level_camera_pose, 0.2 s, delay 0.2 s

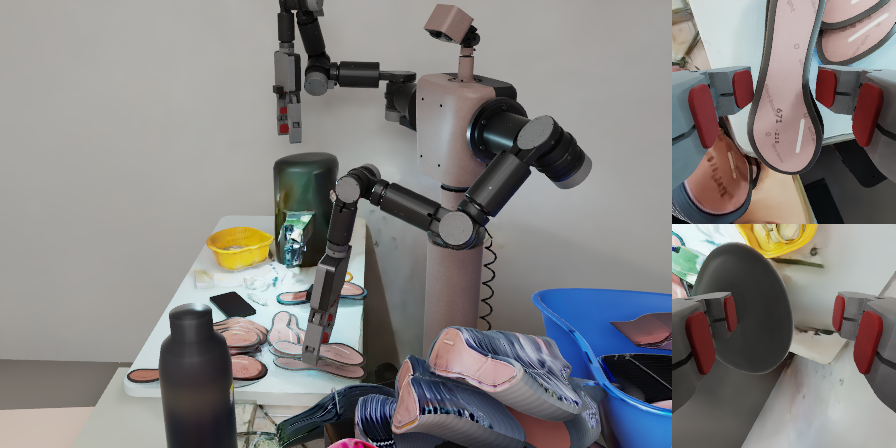R -150 498 2183, 0 100 0, -34 0 94, 106. L -48 838 1423, -18 98 6, 30 0 95, 56. Camera 889, 0 34 94, 100 0 0
R463625796500600500466500594106 L488710606482598506530500595056

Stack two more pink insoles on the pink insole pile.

L488715605482598506530500595056
